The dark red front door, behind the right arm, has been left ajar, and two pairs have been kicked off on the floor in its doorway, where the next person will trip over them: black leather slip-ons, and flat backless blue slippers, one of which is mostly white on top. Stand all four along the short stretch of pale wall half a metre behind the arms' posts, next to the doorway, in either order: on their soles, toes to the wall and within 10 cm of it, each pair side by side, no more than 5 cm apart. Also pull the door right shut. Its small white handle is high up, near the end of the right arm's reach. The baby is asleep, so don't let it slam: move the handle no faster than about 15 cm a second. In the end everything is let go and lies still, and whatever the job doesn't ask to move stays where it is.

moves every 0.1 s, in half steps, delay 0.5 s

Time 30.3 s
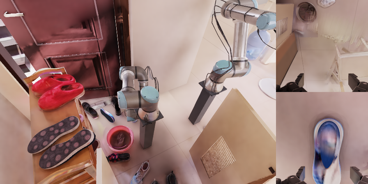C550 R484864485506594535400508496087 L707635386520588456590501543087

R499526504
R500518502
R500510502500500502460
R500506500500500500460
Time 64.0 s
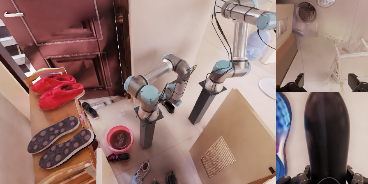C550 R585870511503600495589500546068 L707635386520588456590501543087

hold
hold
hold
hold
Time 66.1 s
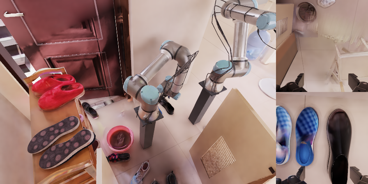C550 R567834504501600493586503551087 L707635386520588456590501543087

R293416445495482503500
R288426448495484503500
R285436452495484503500
R281452461495484503500
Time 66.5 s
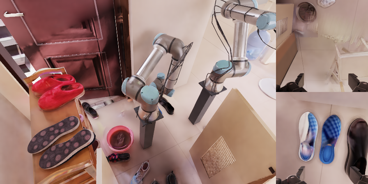C550 R544820497500600490582506557087 L707635386520588456590501543087

R277466469493486503500
R274488482493486503500
R274506494493488503500
R276530513494490501500
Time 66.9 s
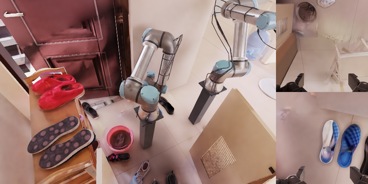C550 R519811491499599488578508562087 L707635386520588456590501543087

R279546524494492501500
R283562535492492498500
R285574538492494498500
R285578538493494496500
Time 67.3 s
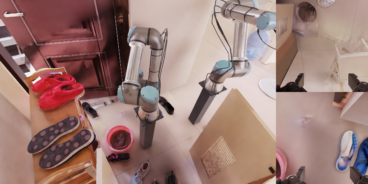C550 R492807488499599485574511567087 L707635386520588456590501543087

R285578536495496495500
R282574529495496493500
R281572525498496491500
R279568518498496489500
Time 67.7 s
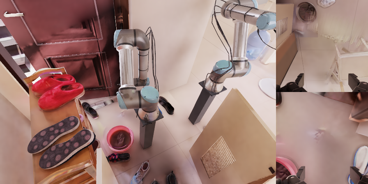C550 R466812492499598483571513569087 L707635386520588456590501543087

R278566514499496487500
R277562509499496485500
R277560505501496486500
R278558504502496484500
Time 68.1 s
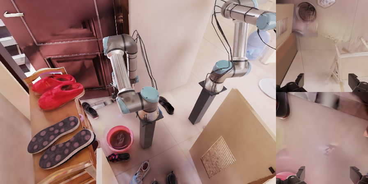C550 R440821496502598481570512570087 L707635386520588456590501543087

R277558499502496484500
R279558498502496484500
R282560496501496486500
R298560494501496488500
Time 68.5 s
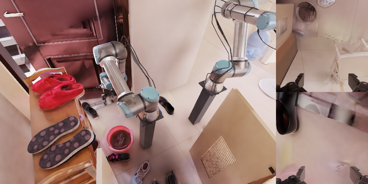C550 R413829498507598480570509571087 L707635386520588456590501543087

R313560493503496488500
R342556491502498492500
R367554491501498494500
R410540492
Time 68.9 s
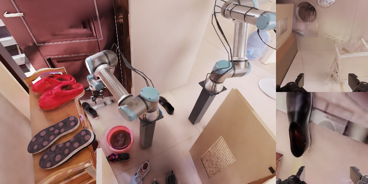C550 R387835499514597481569504572087 L707635386520588456590501543087

R444528494
R473518494
R489512495
R497508497
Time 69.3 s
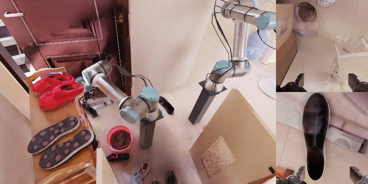C550 R365842499518597482568501573087 L707635386520588456590501543087

R500506498
R502504498
hold
hold
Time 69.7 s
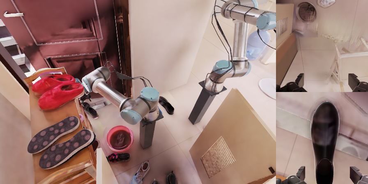C550 R358845498518597482568500573087 L707635386520588456590501543087

hold
hold
hold
R499496504
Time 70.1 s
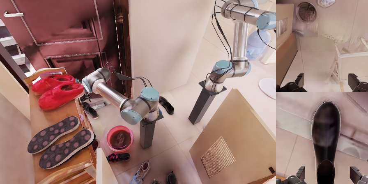C550 R357846498519597482568500573087 L707635386520588456590501543087

R497496505
R497494505
R497496503
R498496502
hold
